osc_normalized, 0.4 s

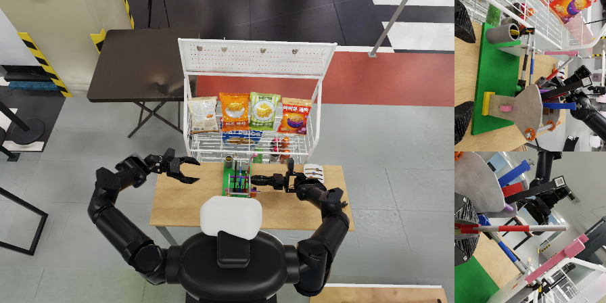R 452 -105 100, 6 100 1, 77 -4 -64, 12. L 475 141 138, 5 -88 -47, -100 -5 0, 80. Camera -112 20 1347, 50 -1 -86, 0 -100 1

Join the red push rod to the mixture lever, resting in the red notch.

[0.003, 0.047, -0.004, 0.001, 0.015, -0.016, 1.00, 0.000, 0.000, 0.000, 0.000, 0.000, 0.000, -0.71]
